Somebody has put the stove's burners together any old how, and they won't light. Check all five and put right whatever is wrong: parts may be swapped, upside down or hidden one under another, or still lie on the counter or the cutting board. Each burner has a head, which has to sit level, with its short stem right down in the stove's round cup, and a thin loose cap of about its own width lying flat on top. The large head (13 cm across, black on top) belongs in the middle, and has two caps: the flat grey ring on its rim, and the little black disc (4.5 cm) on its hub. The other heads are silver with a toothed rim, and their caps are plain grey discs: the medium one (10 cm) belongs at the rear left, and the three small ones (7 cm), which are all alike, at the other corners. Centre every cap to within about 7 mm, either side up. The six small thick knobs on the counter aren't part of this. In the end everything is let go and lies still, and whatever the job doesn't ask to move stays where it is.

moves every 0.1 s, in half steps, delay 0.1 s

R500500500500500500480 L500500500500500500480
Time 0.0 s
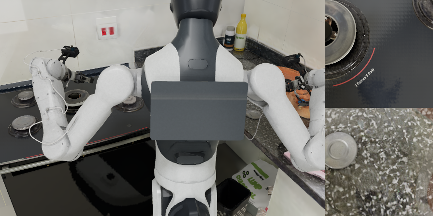C533 R633671556465557574590497544121e625676449 L412668571529557577594499466121e418674461

R500500500500500500480 L500500500500500500480
R500500500500500500486 L500500500500500500487
hold
hold
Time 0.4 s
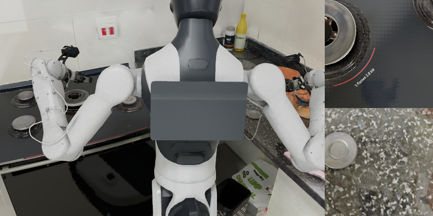C533 R633671556465557574590497544102e625676449 L412668571529557577594499466101e418674461

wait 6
L501492496507500497500e505502493
L500470486522500490500e523508471
L495442469539498484500e544512447
L487422447548494482500e557508429
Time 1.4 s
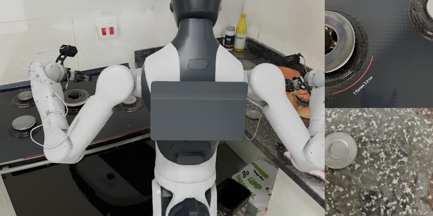C533 R633671556465557574590497544101e625676449 L412663569532546583594498465101e421675457

L482414428547492484500e563502426
L480424426540492491500e556496434
L487450447525494496500e538494456
L494482477509496497500e516496480
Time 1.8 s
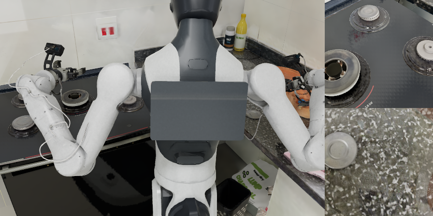C533 R633671556465557574590497544101e625676449 L409646557532514594595499468101e432676445

L499496494
hold
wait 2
L489502496500496498500e505500497
L460510487503482494500e523500486
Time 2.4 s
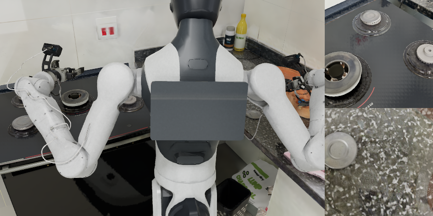C533 R633671556465557574590497544101e625676449 L409645555531512594595499469101e435675442

L420522468504462490500e548500470
L390536441504448489500e568498459
L375542414505440493500e581492453
L371544389503436496500e589486454
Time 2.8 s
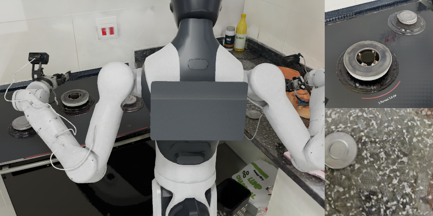C533 R633671556465557574590497544101e625676449 L391649546502507600600495498101e445675436

L382540372500438502500e586480458
L404532372499444508500e579478465
L432524389496456510500e565480475
L461514429497474506500e541486487
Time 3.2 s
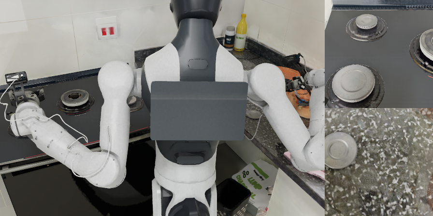C533 R633671556465557574590497544101e625676449 L368656522461505592592498539101e461672428

L487506469498490502500e515494494
L497504493
hold
hold
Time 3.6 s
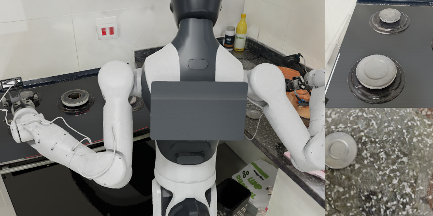C533 R633671556465557574590497544101e625676449 L365657515453505588588500547101e464670427

hold
L498500502e496500499
L493500507502502498500e488498498
L487500516503504494500e474494496
L481502525504506490500e461488493
L476504534504506489500e448484493
L469508541505508485500e436480495
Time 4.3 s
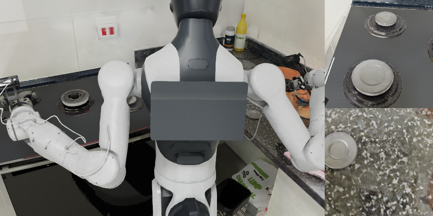C533 R633671556465557574590497544101e625676449 L362657519456505590590494544101e458668426

L467512549505510483500e425474497
L462520556501508480500e419466500
L460526566500508478500e410460507
L459534572496508475500e404456514
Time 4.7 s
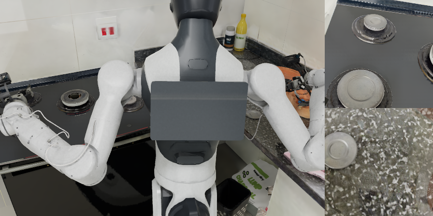C533 R633671556465557574590497544101e625676449 L354659530462507592590481539101e443663426

L459546576493506472500e403450524
L458556580487506471500e401444534
L460564580482504473500e401440546
L460572580480500474500e405436557
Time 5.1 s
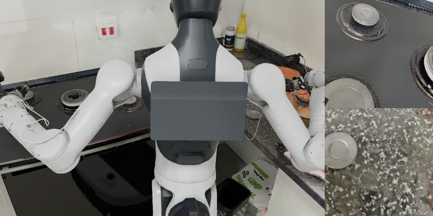C533 R633671556465557574590497544101e625676449 L346668546468519593586464537101e423652432

L463580577476498476500e411434568
L465586573469496479500e417434581
L464588567467494482500e426436591
L465586561466492486500e436438601
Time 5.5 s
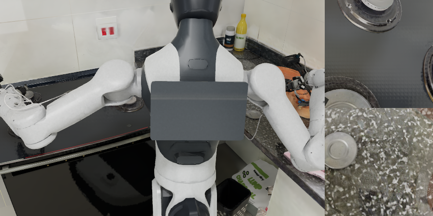C533 R633671556465557574590497544101e625676449 L337685564471543586577457547101e404638450

L465582553465488490500e449442609
L465574549466488496500e460448613
L466564545467488501500e472456617
L466552545467488504500e484462619
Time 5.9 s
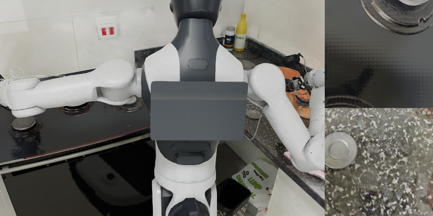C533 R633671556465557574590497544101e625676449 L330700575467563570569465564101e395627472

L470540546468488509500e496470619
L475530549474488512500e505478614
L479516551477490514500e514482610
L484500556481492517500e521486603
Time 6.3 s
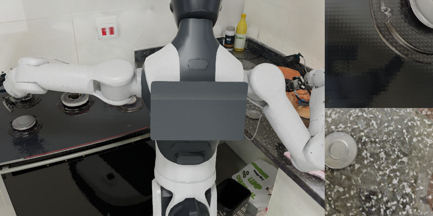C533 R633671556465557574590497544101e625676449 L325706584458572555565481574101e395622493

L492496559483494515500e527494594
L498494557485494516500e530498584
L505490556489496514500e532502574
L507488552494498513500e530502562
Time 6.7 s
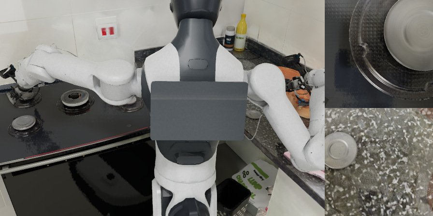C533 R633671556465557574590497544101e625676449 L325705597447572545562497579101e401621513

L508488546496498511500e528504551
L510492538496498510500e524506541
L507494528497498508500e517506529
L504496515e511504516
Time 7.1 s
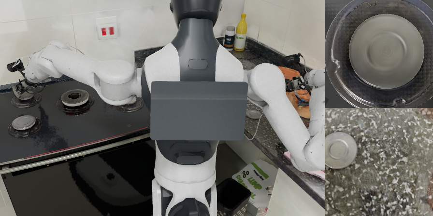C533 R633671556465557574590497544101e625676449 L326703605442570542560502580101e405621521

L501498504e505500507
hold
hold
hold
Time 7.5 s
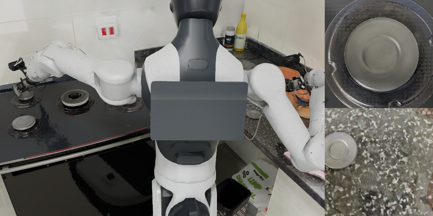C533 R633671556465557574590497544101e625676449 L327703606441569541560503580101e406623523

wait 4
L498524502500500500490
L496548501500500500490
L496548497498502500493
L496534497
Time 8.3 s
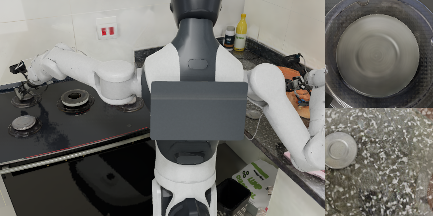C533 R633671556465557574590497544101e625676449 L327708606441569542560503580092e408626525

L496518497
L500510498
L498504500500498500460
L500502502500500500460e508498512
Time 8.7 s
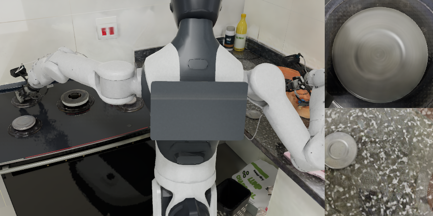C533 R633671556465557574590497544101e625676449 L326712606441569542560503580084e409629526

L498500500500502502460
L498500498500500502460
L500488498500500500460
L500478498500500500460
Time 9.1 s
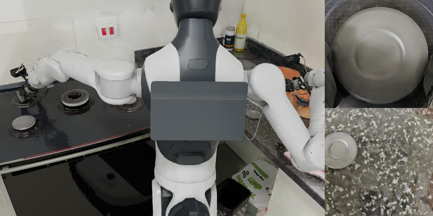C533 R633671556465557574590497544101e625676449 L326711606441569542561503580073e409628527

L496442499
L496414499
L497436504e497450493
L500478502e504480503
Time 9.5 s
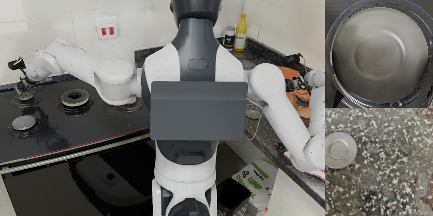C533 R633671556465557574590497544101e625676449 L326699606441569542560503580073e407620525

hold
hold
hold
hold
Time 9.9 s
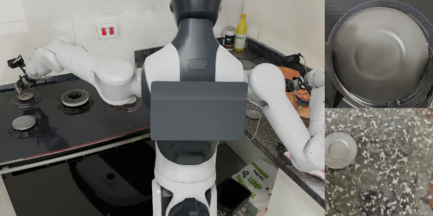C533 R633671556465557574590497544101e625676449 L326699606441569542560503580073e408618525

hold
hold
L502500498e500498500
L507502493e497490495
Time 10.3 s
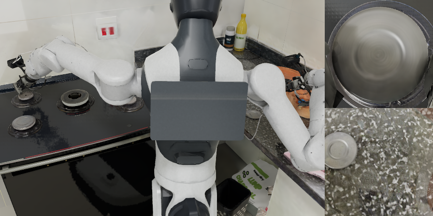C533 R633671556465557574590497544101e625676449 L326699606441569542560503580073e408617525

L513508482e494480487
L520512467500498502490e489470480
L528518456e489464472
L541522450e487462467
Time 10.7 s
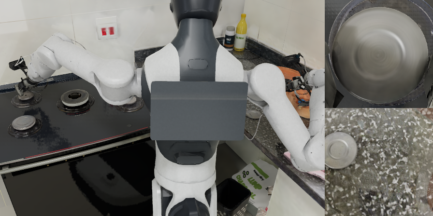C533 R633671556465557574590497544101e625676449 L329701602440568542560504580073e406613522

L551526442e486462463
L561528437e487466459
L569530439e489470460
L571526443e490476464
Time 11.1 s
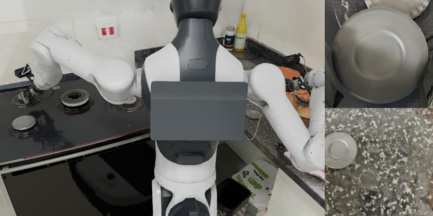C533 R633671556465557574590497544101e625676449 L341706589439568542560504580073e404605514

L567522451e491482468
L555516463499502496490e492488474
L536512478e495492483
L514504490e497498493
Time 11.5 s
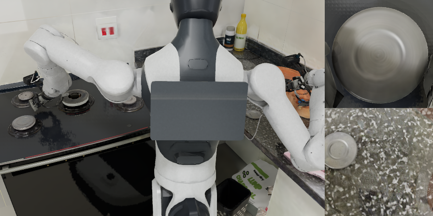C533 R633671556465557574590497544101e625676449 L352709582441569542561504579073e402602509

L503502496
hold
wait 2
L499510496
L499520496
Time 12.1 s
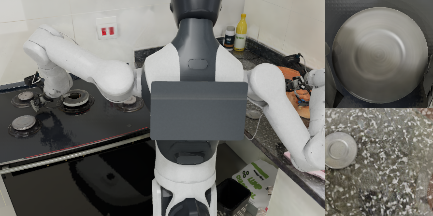C533 R633671556465557574590497544101e625676449 L352710581441569542561504579073e402602508

L500526498
L502526500
L502518500
L500510500
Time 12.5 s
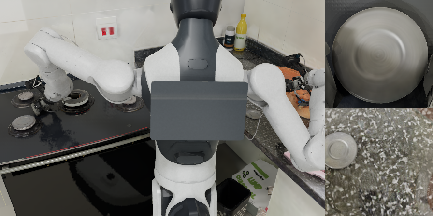C533 R633671556465557574590497544101e625676449 L353714581441569542561504579073e402605510

L500502500500500500516
L500502500500500498516
L500490498500500498513
L500474498
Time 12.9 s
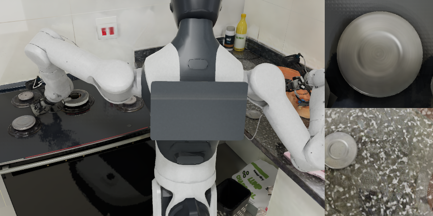C533 R633671556465557574590497544101e625676449 L352714581441569542561503579087e402604509

L502440500
L502410502
L501434506
L501474504
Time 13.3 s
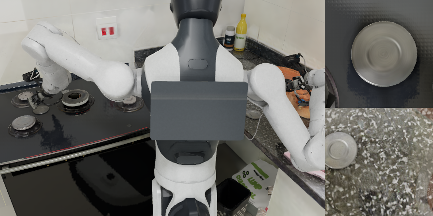C533 R633671556465557574590497544101e625676449 L352703581441569542561503580087e403598505

hold
hold
hold
R504500503e504498501
R511504506496500501500e515490505
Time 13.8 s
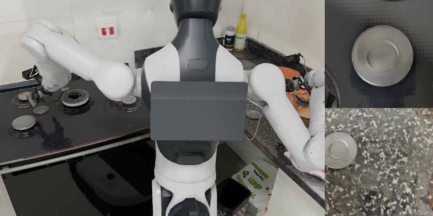C533 R633671556465557575590497544101e626675450 L352701581441569542561503580087e403596504

R522508512491500503500e531478509
R531512520487500506500e546466514
R540514527485502506500e557456520
R549516535481502505500e564446529
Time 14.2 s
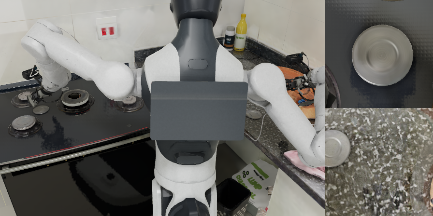C533 R638672560464561571590502543101e633670452 L353701581441569542561503579087e403596504

R556520542477504506500e570436542
R558522551475506506500e572428553
R559524559471506503500e570422567
R558526567469508501500e563418580
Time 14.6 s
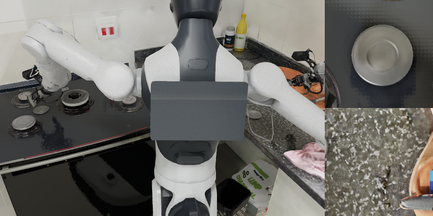C533 R650676569464570562591513539101e647657461 L353701581441569542561503579087e403596504

R555526572470510499500e554418590
R552530578470512497500e542420600
R547530583473512493500e528424608
R538530584473514489500e515430614
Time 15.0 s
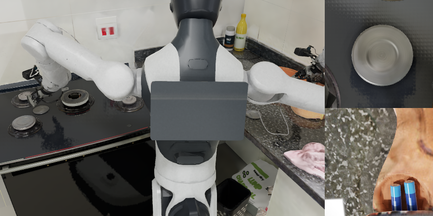C533 R661681585469582549594519528101e657641480 L353701581441569542561503579087e403596504

R532528585476514488500e502438618
R522528585478512486500e488448620
R514528584480512486500e478456616
R509520581484512485500e469464608
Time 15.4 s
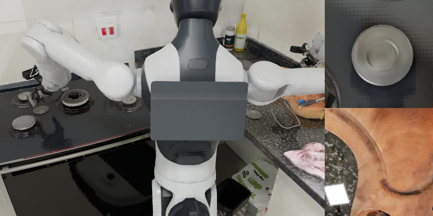C533 R667686602481591537598514516101e657629504 L353701581441569542561503579087e403596504

R503514576489512484500e463474597
R497516564490508486500e461484585
R493514556492506488500e462490571
R492512545494506489500e466494555
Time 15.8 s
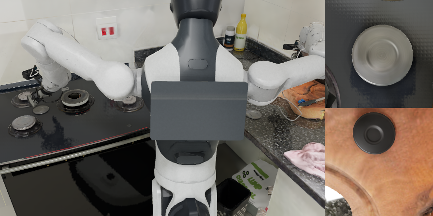C533 R667689617493595531600505508101e650624522 L353701581441569542561503579087e403596504

R492510533497504491500e475496538
R495506519e486498520
R499504506e494500509
hold
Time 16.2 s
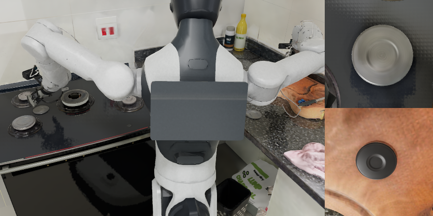C533 R666690623498596529600500506101e645623530 L353701581441569542561503579087e403596504

hold
hold
hold
R500504498500500500460
R499504496500500500460
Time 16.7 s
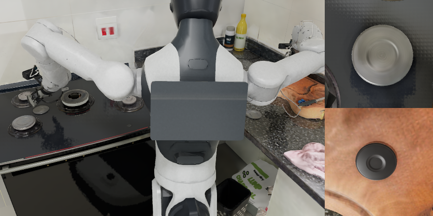C533 R666690623498596529600500505095e645623530 L353701581441569542561503579087e403596504

R499506494500500500466
R499506494500500498484
R499504494500500498494
R499502494
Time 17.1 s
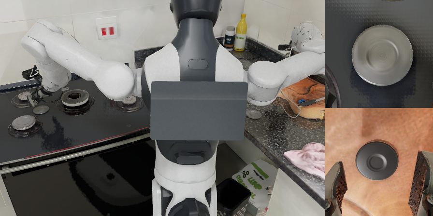C533 R665692622499596529600500505056e646623529 L353701581441569542561503579087e403596504

R501502494
R501504494
R499504496
R499504496
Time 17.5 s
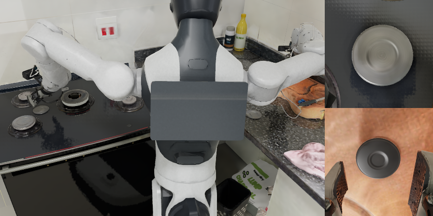C533 R665693621499596529600500505056e647624527 L353701581441569542561503579087e403596504

hold
R501502496e500490498
R501502496e501490496
R501502494
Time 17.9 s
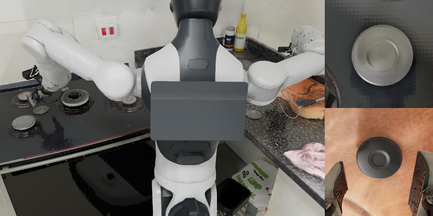C533 R665694620499596529600500505056e648623526 L353701581441569542561503579087e403596504

R497502495
R499504494
hold
R500504498
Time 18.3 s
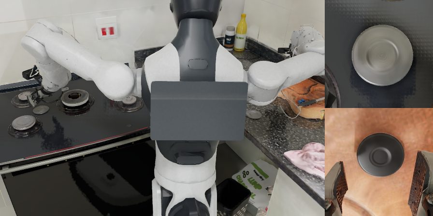C533 R665695619499596529600500505056e648623526 L353701581441569542561503579087e403596504

R502504500
R502508498
R502508498
R500508498
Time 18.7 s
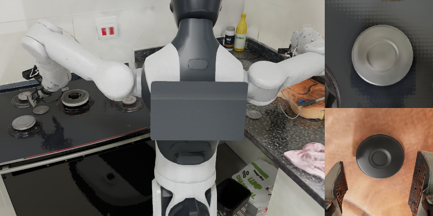C533 R665696619499596530600500505056e648623525 L353701581441569542561503579087e403596504

R500508500
R500510500
R500510498
R500506498
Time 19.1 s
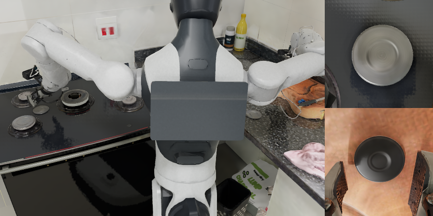C533 R665697619499596529600500505056e648624526 L353701581441569542561503579087e403596504

R500506500
R498506500
R498506498
R498506500
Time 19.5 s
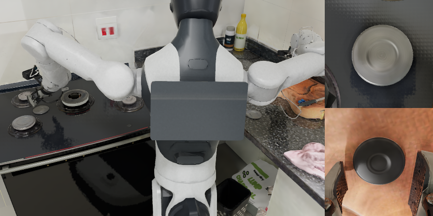C533 R665698619499596529600500505056e648624526 L353701581441569542561503579087e403596504

R500506498
R500508498
R500510498
R500500500
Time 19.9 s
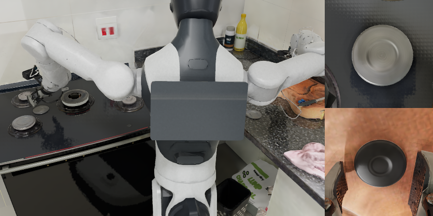C533 R665699620499595530600500505056e648624526 L353701581441569542561503579087e403596504

R500500500500500500500
hold
hold
hold
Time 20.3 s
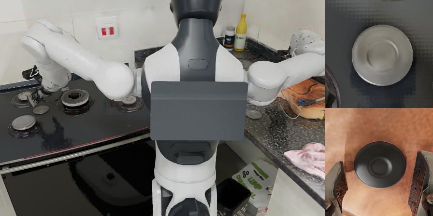C533 R665699620499595530600500505055e648624526 L353701581441569542561503579087e403596504

hold
R501502496
R501502492496500497500
R501502494
R501502496498500500495
R500502498498500500495
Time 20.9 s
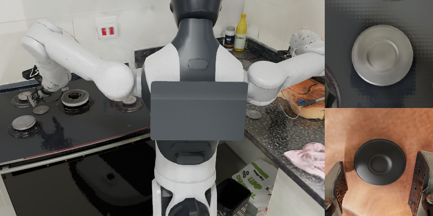C533 R665698619499596529600499505054e648624526 L353701581441569542561503579087e403596504

R502502498498500500490
R502502498500500500490
R502504498500500500490
R503504496500500500490
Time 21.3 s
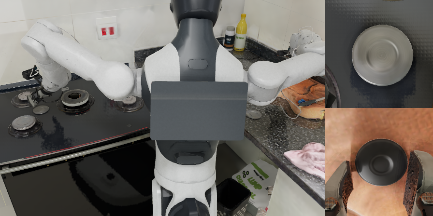C533 R665698620499596529600500505044e648624526 L353701581441569542561503579087e403596504

R503504496498500498490
R503504496498500498490
R503504496498500500495
R505504497498500500495
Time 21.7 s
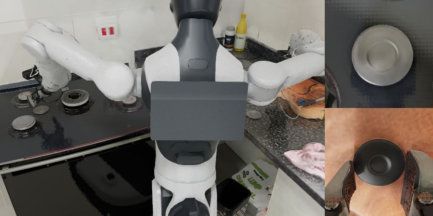C533 R664698620499596530600499505040e648624526 L353701581441569542561503579087e403596504

R505504497498500500495
R503504496498500500505
R503504496
R503504496
